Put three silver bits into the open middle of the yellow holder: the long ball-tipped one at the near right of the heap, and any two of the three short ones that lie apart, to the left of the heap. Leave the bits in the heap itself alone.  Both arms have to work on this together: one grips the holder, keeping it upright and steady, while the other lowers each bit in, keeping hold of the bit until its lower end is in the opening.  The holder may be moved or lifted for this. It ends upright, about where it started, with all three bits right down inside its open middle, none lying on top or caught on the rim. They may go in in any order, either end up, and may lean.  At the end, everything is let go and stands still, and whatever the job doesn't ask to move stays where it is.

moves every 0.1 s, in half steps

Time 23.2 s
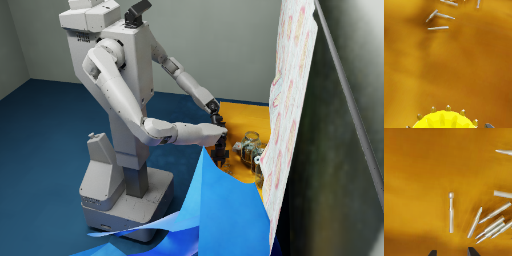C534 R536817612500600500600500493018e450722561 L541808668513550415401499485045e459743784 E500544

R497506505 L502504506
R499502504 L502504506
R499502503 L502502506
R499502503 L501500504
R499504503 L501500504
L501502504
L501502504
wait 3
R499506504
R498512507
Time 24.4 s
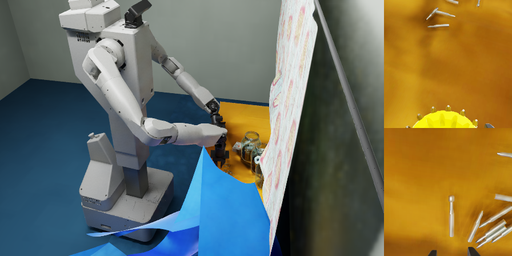C534 R537817612500600500600500493018e450723562 L541808669513551415401500485045e459743784 E500544

R498510507
R496512506
R497512505
R499510503
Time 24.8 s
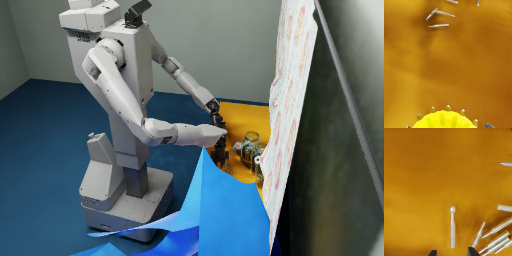C534 R536819613500600500600500493018e450724563 L541808669513551415401500485045e459743784 E500544

R498512507500498500500
R500512506
R497510505e495514510
R497512505e493516511
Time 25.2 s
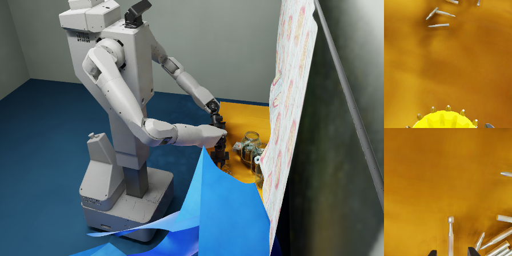C534 R537821614501600500600500493018e450725564 L541808669513551415401500485045e459743784 E500544

R494516506
R495514504
R499512503
R500512500
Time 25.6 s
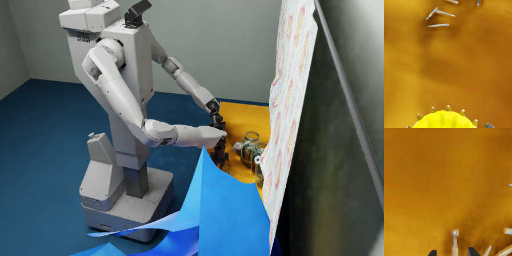C534 R536823615500600501600500493018e450727566 L541808669513551415401500485045e459743784 E500544

R500514500
R498514501
R498512501
R498510501
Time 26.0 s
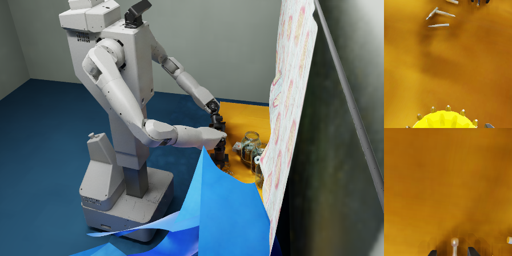C534 R536825615500600501600500493018e450728567 L541808669513551415401500485045e459743784 E500544

R499510498
R499512498
R499512498
R500500500
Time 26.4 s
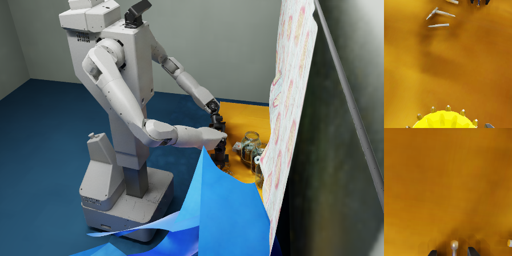C534 R536826615499600501600501493018e450728567 L541808669513551415401500485045e459742784 E500544

R500500500500500500500
R499500498
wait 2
R499500498
R499498498500500500495
R499500498500500500495
R500500500499500498495
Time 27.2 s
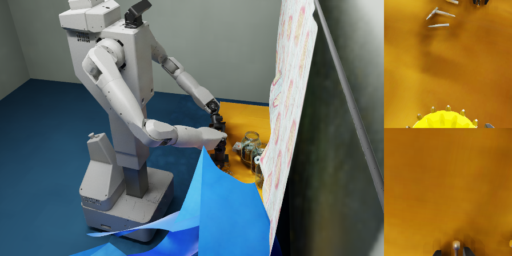C534 R536826615499600501600501493012e450728567 L541808669513551415401500485045e459742784 E500544

R502500499499500498495
R500500500500500500495
R500500500500500500495
hold
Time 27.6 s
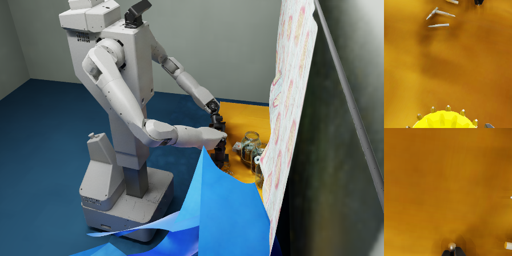C534 R537826616500600501600500493003e450728567 L541808669513551415401500485045e459742784 E500544

hold
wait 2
R497488499503500501508
R498474501504502501500
R498462507511506496500
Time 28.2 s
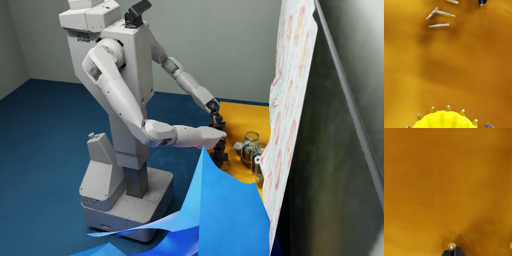C534 R536823617499600504600501493003e448728566 L541808669513551415401500485045e459742784 E500544

R500456513518510492500
R494458521527512491500
R484468528531514492500
R478478535533514491500
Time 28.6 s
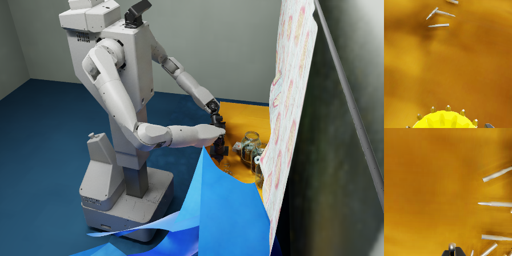C534 R537813622509597522598495483003e442729560 L541808669513551415401500485045e459742784 E500544

R475480538533512491500
R477480539533512491500
R481478538533514491500
R483478537533514491500
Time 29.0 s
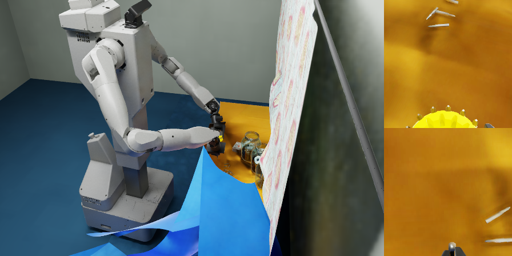C534 R535807630519588543596492473003e431734558 L541808669513551415401500485045e459742784 E500544

R480480540531512492500
R480482540531512492500
R480478542533512491500
R480478542535514491500
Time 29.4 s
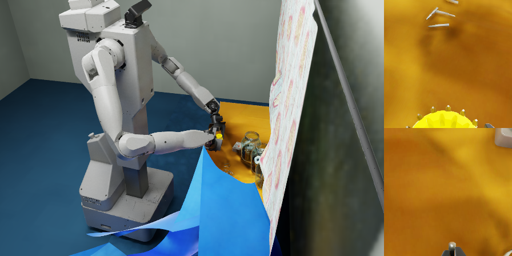C534 R534802638529576558593492464003e423739558 L541808669513551415401500485045e459742784 E500544

R480482542533514491500
R481482544533512491500
R482480546533512491500
R487480549535512491500
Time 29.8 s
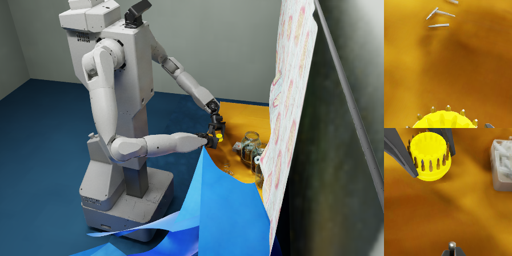C534 R532796646542556571588495452003e413746562 L541808669513551415401500485045e459742784 E500544

R489482548533512491500
R490492539520508496500
R497502535510504499500
R508506529508502499500
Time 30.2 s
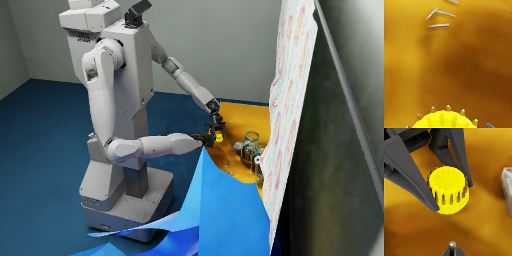C534 R530796653547545576585500447003e408750566 L541808669513551415401500485045e459742784 E500544

R515502527508502497500
R511504522e513506513
R509502514e510502505
R506504511
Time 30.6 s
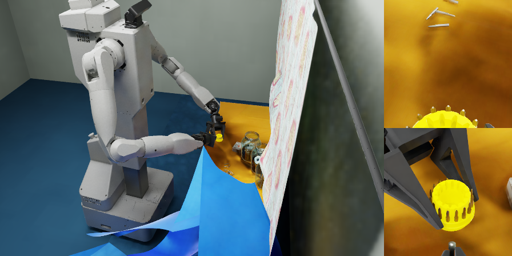C534 R531797657548543577585501447003e410751569 L541808669513551415401500485045e459742784 E500544

R513502508
R514502510
R513502513
R510502511
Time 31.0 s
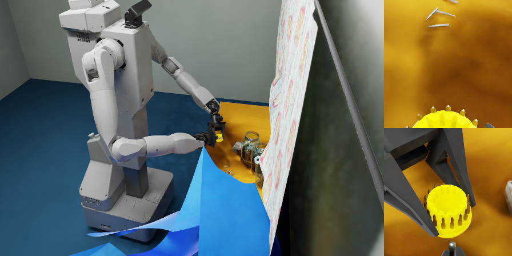C534 R533798659548543577585501447003e411752571 L541808669513551415401500485045e459742784 E500544

R506500506
R504498501
R504498499
R504498499
R504498499
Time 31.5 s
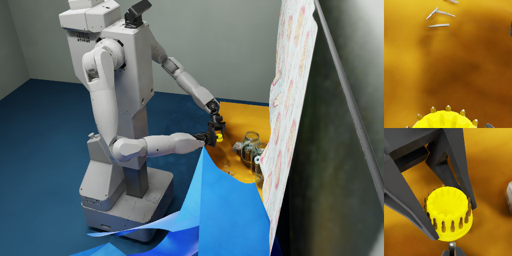C534 R534798659548543577585501447003e412752571 L541808669513551415401500485045e459742784 E500544

R502498499
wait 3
R506498511502500499500
R514496523
R521492539
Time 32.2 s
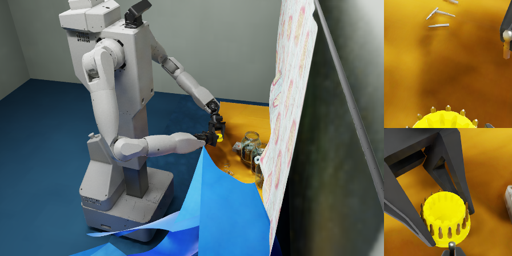C534 R535798661548542576584501446003e413753573 L541808669513551415401500485045e459742784 E500544

R526488553
R526488554
R525488549
R517494532502502499500
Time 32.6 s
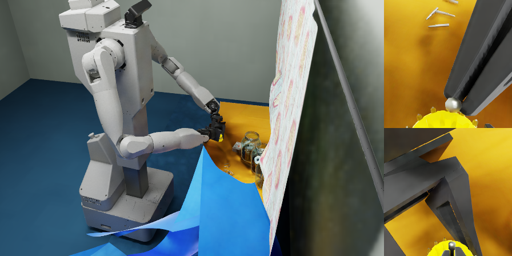C534 R540795671549541577584500446003e418754579 L541808669513551415401500485045e459742784 E500544

R514500523
R511506520
R506514511
R504512505
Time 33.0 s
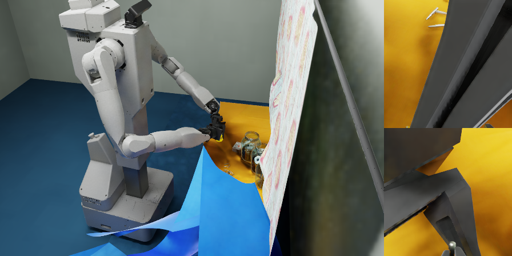C534 R542797674549541577584501446003e420755582 L541808669513551415401500485045e459742784 E500544

R502512499
R501512502
R499512503
R499512503
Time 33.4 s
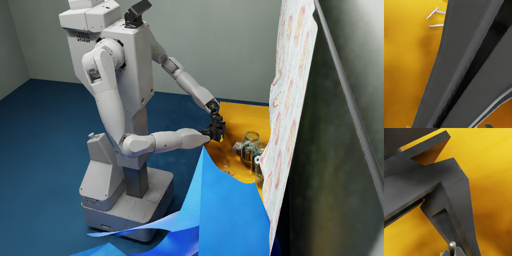C534 R542799673549541577584500446003e420755582 L541808669513551415401500485045e459742784 E500544

R499514503
R499514503
R499510503
R497506503
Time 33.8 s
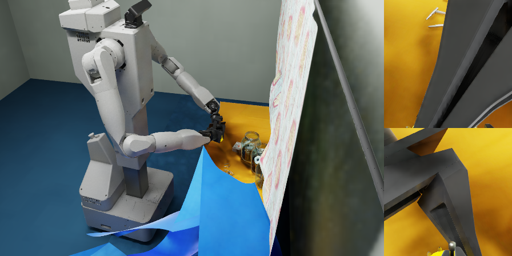C534 R542801673549541576584500446003e421755583 L541808669513551415401500485045e459742784 E500544

R497504503
R499504503
R499502503
hold
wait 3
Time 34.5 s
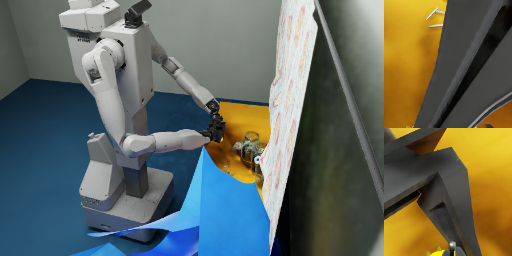C534 R542801673550541576584500445003e421755583 L541808669513551415401500485045e459742784 E500544

R498502501501500502514
R498502501500500500508
hold
hold
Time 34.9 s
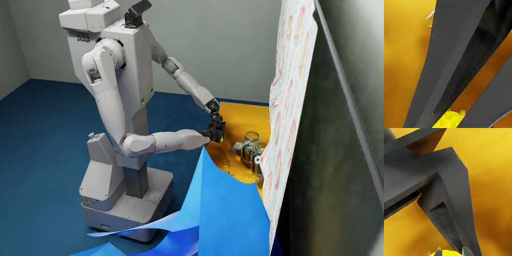C534 R542801673550541576584500446011e421755583 L541808669513551415401500485045e459742784 E500544

hold
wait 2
R491482486499500503500
R482466470495500504500
R473466450485502511500
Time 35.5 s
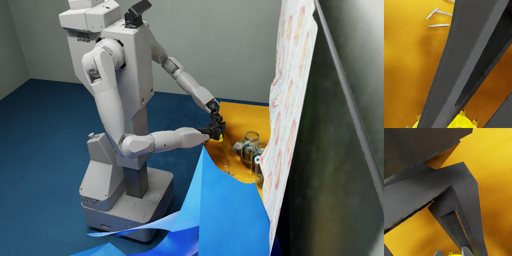C534 R539797672548544576584501446011e419754580 L541808669513551415401500485045e459742784 E500544

R473484425475508519500
R485500429475516521500
R502500442479524520500
R510502459483528518500
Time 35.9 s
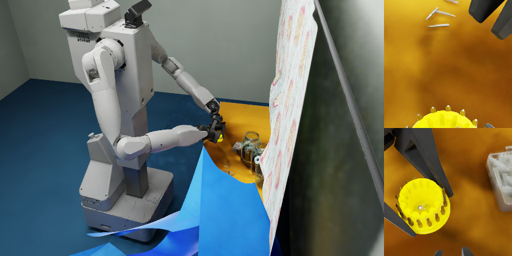C534 R538797657549564559576502435011e416752573 L541808669513551415401500485045e459742784 E500544

R506502475485526520500
R503508478487526519505
R504510475487528519505
R506510475487528519506e508510525
